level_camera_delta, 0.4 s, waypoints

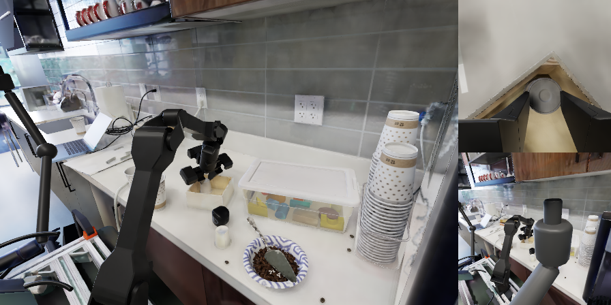R -115 432 756, -23 89 39, 82 -4 57, 29. Camera 493, -2 40 92, 100 6 0

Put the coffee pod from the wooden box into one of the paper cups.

R503443490500501500497
